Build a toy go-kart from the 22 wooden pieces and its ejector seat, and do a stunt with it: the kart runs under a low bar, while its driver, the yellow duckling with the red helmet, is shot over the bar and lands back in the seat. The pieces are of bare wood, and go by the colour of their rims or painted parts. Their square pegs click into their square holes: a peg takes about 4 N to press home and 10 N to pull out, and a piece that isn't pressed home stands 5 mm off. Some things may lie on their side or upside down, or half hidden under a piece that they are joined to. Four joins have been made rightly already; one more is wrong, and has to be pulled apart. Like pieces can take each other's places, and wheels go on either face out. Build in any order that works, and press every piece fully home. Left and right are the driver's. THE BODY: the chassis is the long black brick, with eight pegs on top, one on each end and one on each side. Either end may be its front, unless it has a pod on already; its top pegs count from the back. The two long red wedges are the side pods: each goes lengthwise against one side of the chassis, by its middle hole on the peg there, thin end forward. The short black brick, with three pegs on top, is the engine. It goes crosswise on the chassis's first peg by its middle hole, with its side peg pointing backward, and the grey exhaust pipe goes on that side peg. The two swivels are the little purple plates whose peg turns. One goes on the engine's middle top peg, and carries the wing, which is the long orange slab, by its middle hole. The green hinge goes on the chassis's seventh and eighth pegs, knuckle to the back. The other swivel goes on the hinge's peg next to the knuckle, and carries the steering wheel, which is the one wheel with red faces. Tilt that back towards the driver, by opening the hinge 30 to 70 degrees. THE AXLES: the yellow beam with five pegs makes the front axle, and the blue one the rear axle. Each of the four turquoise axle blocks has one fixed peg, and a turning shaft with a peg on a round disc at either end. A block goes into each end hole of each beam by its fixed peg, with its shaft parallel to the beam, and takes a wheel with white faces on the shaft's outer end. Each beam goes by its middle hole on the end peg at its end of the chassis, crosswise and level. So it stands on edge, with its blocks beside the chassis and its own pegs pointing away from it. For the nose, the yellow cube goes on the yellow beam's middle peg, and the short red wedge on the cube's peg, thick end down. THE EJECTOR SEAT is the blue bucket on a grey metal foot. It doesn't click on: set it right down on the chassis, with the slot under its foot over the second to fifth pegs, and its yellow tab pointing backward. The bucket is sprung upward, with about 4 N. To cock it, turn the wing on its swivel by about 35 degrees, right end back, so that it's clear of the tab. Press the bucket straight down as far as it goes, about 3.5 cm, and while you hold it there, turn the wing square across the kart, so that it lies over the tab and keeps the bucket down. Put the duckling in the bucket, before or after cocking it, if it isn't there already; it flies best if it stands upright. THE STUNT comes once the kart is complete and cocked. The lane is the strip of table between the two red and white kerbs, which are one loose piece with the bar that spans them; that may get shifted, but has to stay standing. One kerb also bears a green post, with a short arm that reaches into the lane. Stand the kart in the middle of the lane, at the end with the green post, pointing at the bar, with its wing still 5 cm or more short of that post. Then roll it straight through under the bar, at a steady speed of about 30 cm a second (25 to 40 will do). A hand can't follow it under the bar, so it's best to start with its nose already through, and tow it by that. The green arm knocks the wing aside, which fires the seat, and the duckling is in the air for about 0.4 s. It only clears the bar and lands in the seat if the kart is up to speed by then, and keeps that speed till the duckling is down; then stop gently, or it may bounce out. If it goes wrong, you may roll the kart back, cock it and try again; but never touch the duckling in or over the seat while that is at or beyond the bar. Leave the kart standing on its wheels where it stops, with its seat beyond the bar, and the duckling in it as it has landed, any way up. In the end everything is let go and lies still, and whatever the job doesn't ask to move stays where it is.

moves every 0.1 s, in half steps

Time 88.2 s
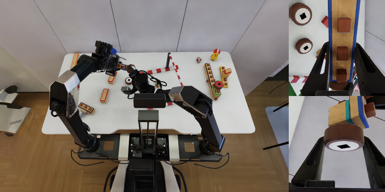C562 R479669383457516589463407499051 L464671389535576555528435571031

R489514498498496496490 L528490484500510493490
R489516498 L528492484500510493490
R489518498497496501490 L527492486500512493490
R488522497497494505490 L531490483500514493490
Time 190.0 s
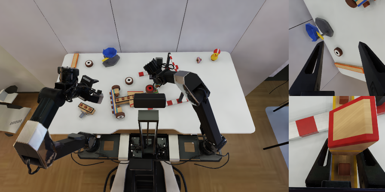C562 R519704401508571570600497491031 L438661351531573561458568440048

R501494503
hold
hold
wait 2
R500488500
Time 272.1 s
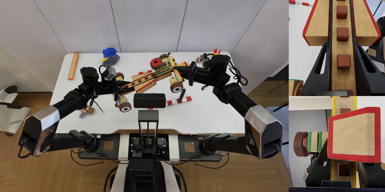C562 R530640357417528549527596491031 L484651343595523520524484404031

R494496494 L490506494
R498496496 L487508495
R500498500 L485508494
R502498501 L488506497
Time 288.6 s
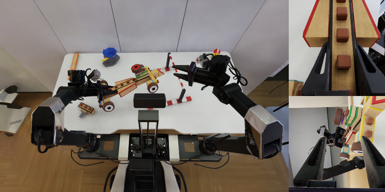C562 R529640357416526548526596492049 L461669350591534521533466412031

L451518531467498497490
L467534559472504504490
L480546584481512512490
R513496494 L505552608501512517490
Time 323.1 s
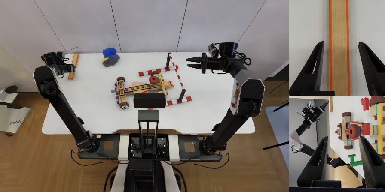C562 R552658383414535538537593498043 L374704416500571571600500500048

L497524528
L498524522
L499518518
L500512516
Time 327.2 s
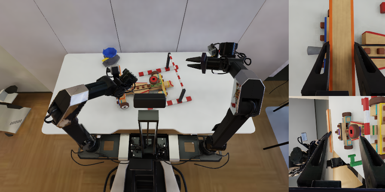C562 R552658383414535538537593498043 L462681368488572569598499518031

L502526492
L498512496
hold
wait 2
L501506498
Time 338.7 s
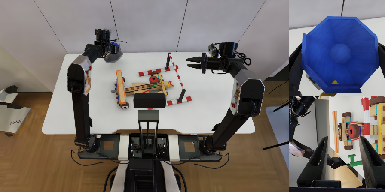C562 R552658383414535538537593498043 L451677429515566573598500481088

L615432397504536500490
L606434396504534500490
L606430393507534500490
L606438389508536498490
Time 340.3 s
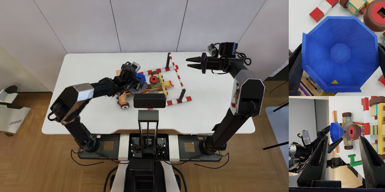C562 R552658383414535538537593498043 L489682374541566563583502444088

L502488497
L501488498
L500492500
L502494501
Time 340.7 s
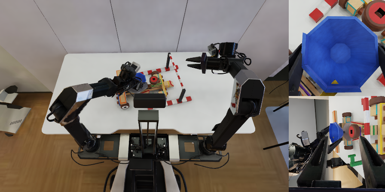C562 R552658383414535538537593498043 L489681373541566563583502444088

hold
hold
L495498501
L489498503499502497490
L485498502
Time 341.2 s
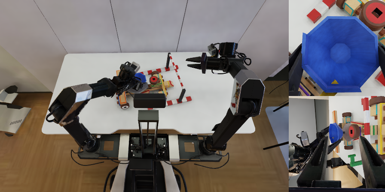C562 R552658383414535538537593498043 L489680373543565562582500443088

L482504503
L486506501
L490506501
L495504501
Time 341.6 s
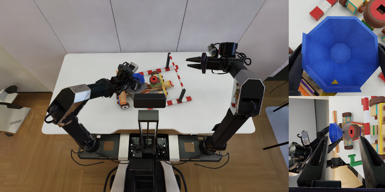C562 R552658383414535538537593498043 L487681373543565562582500443088

L496502502
L496502502
L496502502
L496502502
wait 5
L503500499499498502490
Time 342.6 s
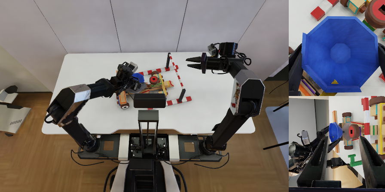C562 R552658383414535538537593498043 L486681373543565562582500443088

L504500498
L501502498
L498504499
L498504499
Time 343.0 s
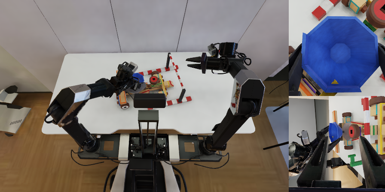C562 R552658383414535538537593498043 L486681373542566563583501444088

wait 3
L501504498498500499490
L501508498
L500510500
L499510502
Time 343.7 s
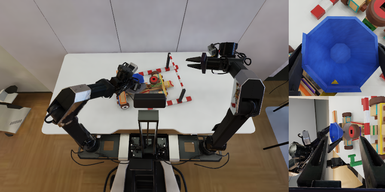C562 R552658383414535538537593498043 L486682373542566562583500444088

L500510500
L501510498
L501512498
L498512499
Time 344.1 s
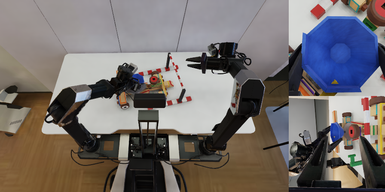C562 R552658383414535538537593498043 L486683373542566562583500444088

L498512499
L500512500
L500510500
L500508500
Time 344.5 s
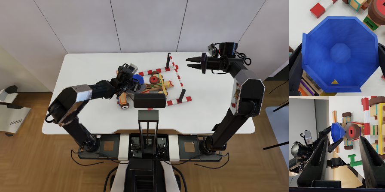C562 R552658383414535538537593498043 L486684373542566562583500444088

L500504500
L500504500
L500504500
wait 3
L500504500
L500506500
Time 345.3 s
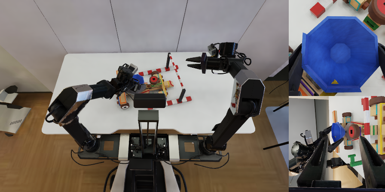C562 R552658383414535538537593498043 L486685373542566562583500444088

L500506500497500501514
L498506499497500501508
L498504499499500502507
L498508496
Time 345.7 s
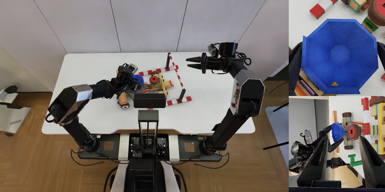C562 R552658383414535538537593498043 L486684373543565562583500444094

L498508496
L498506496
L493496489
L488486481
L479468469
L475454460
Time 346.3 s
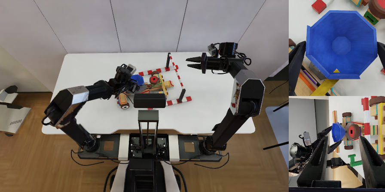C562 R552658383414535538537593498043 L484683371541567562583500444094

L483464469
L496478488
L500494496
hold
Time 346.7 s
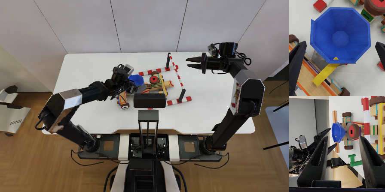C562 R552658383414535538537593498043 L482678367542566562583500444094

hold
R490504497507496492500 L496484491
R480508495515490486500 L490468485
R453514488533478473500 L487464471481484493500
R431520482547468460500 L487474460460466490500
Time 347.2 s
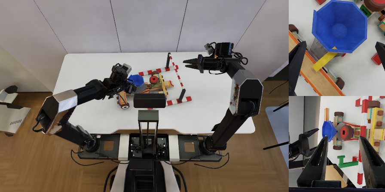C562 R547661383416541536549585518043 L479675362538572558587492452094

R418522477554460456500 L488496453448452494500
R416522473557458455500 L493514454441444497500
R416522473556456457511 L492526455444442504500
R415522470556454457511 L491524457449440507500
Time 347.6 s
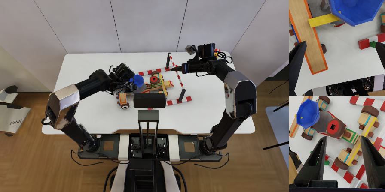C562 R534666379421552533560555558048 L476676354523588541597479492094

R417522471558452458515 L495518469467458508500
R418524470557452459510 L498512480480474509500
R431554475545460468510 L501506491490488506500
R444584481532468477505
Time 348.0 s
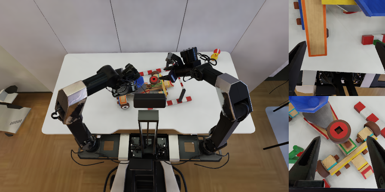C562 R519673374427561532544505589066 L475679349510595529597484518094

R467586489513484487500
R480564495500496496500
R488528500
R494508499
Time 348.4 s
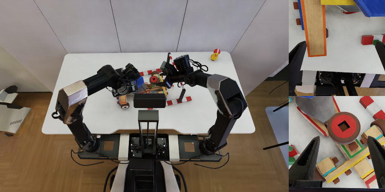C562 R515683374428562531541501591067 L475679349510595529597484518094

hold
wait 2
R488510504
R480516509499500497500
R478520513
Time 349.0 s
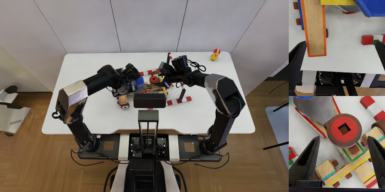C562 R514685375429563531541501591067 L475679349510595529597484518094

R486510508
R489506507
R487504506
R485506505
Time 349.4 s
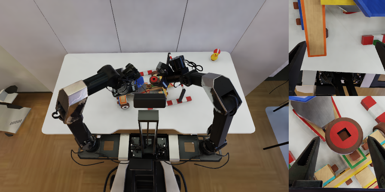C562 R511687376429564531541501591067 L475679349510595529597484518094

R487510506
R490506506
R491506504
R491504504
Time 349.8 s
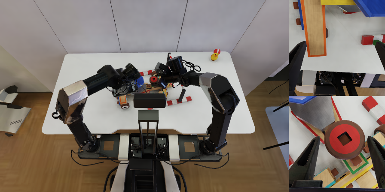C562 R509689377429564531541501591067 L475679349510595529597484518094

R493502503502500501460
R496500502500500500460
R497498501500500500460
R497498501500500500460
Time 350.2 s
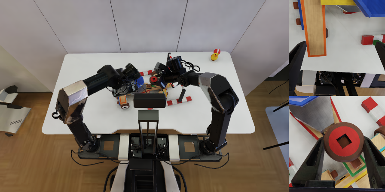C562 R509689377429563531541501591051 L475679349510595529597484518094

R497500501500498500460
R497500501500498500460
hold
hold
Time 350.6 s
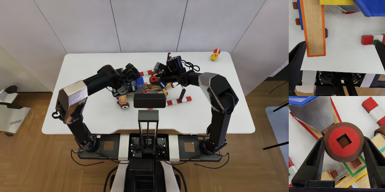C562 R509689377429564531541501591051 L475679349510595529597484518094

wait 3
R498500499502500492490
R496500500505500484490
R492500498506500474490
R490500497506500466490
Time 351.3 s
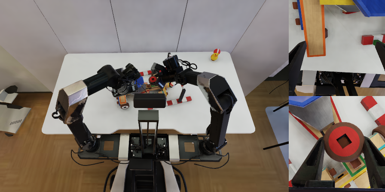C562 R508689377438571533540493591051 L475679349510595529597484518094

R489500498505500464490
R488502497505498464490
R488504497506498462490
R486504496506498462490
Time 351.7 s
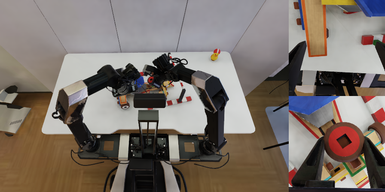C562 R506689377458583537536478591051 L475679349510595529597484518094

R486506496506498462490
R486506496505498464490
R488508497505498464490
R488508497506498462490
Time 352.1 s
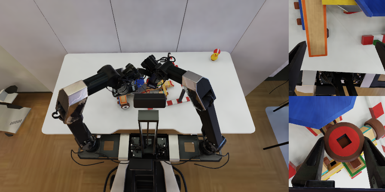C562 R504690376481589540528466589051 L475679349510595529597484518094

R489508498504498470490
R489506498503498479490
R493504500502500489490
R494504499
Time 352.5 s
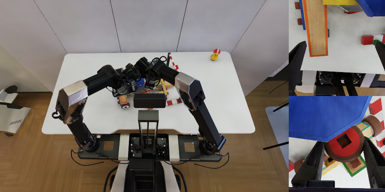C562 R504691376493590542523460589051 L475679349510595529597484518094

R496502500
hold
hold
hold
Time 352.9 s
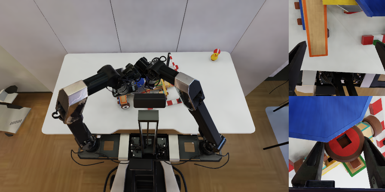C562 R503691376493590542523460589051 L475679349510595529597484518094

hold
hold
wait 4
R515502502
R527502505
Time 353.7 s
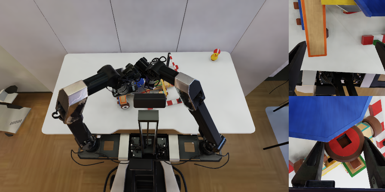C562 R503691376492590543523460589051 L475679349510595529597484518094

R545500506
R566500511
R574500512
R573500511
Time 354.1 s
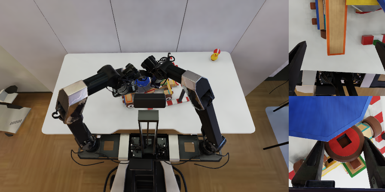C562 R511691378491590543522460589051 L475679349510595529597484518094

R556500508
R540500503
R523500500498502499514
R514500499498500499512
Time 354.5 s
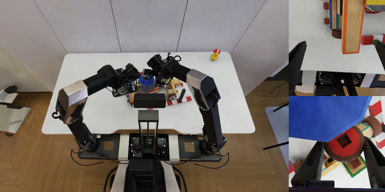C562 R518691379492590543523460589057 L475679349510595529597484518094

R510500499498500499510
R508498498
R508496498
R508494498
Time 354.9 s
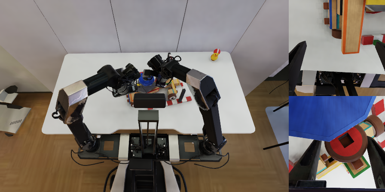C562 R518692379492590542522460589062 L475679349510595529597484518094

R506484494
R504472489
R503454483
R502442478
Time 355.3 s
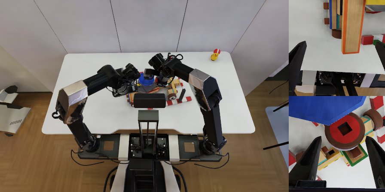C562 R520687377493591541522461589062 L475679349510595529597484518094

R498458485
R495480492
hold
hold
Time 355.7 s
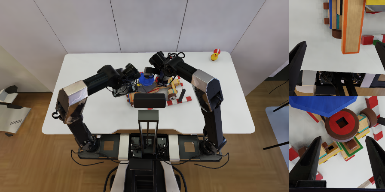C562 R520683375492590542523460589062 L475679349510595529597484518094

hold
R501482494
R502466489
R522440513508516507500
R545424534513532513500
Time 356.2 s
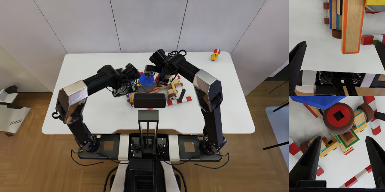C562 R522676375494590543529460587062 L475679349510595529597484518094

R579432563518548520500
R599444580521558524500
R613464584522562522500
R614476582522560522500
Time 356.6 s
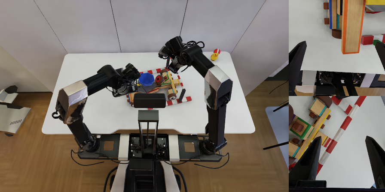C562 R537667388499583555561457567062 L475679349510595529597484518094

R617490577523560523500
R620496576523560523500
R621508570523558523500
R622514568526558523500
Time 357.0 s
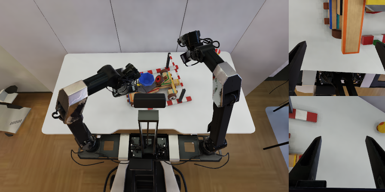C562 R562666405512572568590463523062 L475679349510595529597484518094

R626526561524558522500
R624532558525556520500
R623544555525554520500
R621556551525552520500
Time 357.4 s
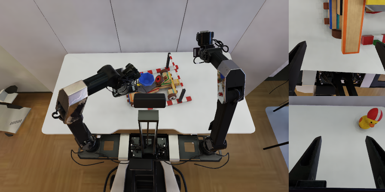C562 R585671417529561573596478481062 L475679349510595529597484518094

R623564548526550518500
R620566544527548516500
R607574539524542514500
R598580535521536512500
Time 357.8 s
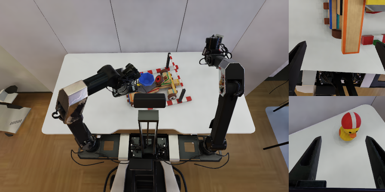C562 R604681425544552573588494452062 L475679349510595529597484518094

R562566525510520506500
R534552518502508501500
R513522510
R504504505
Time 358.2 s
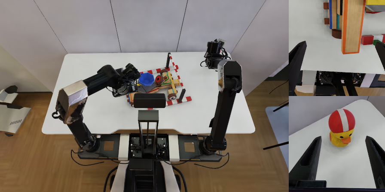C562 R612692429549551571583499444062 L475679349510595529597484518094

hold
R501496503
R502496501
R502496501
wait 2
R508502514
R514506527
R519510530499500502500
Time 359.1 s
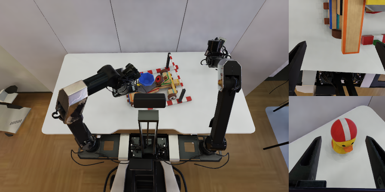C562 R614691432549550572583500444062 L475679349510595529597484518094

R513514517
R512510512
R510510511
R512512512
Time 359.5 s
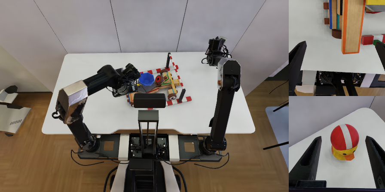C562 R615693435548550572583500444062 L475679349510595529597484518094

R512516512
R510514511
R508512510
R509512508
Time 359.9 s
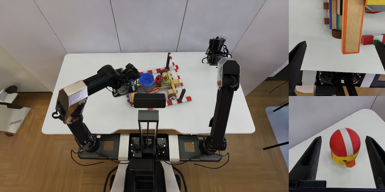C562 R617694437548550572583500444062 L475679349510595529597484518094

R507510504497500501460
R504508500497500501460
R503504499500500500460
R502502501500500500460
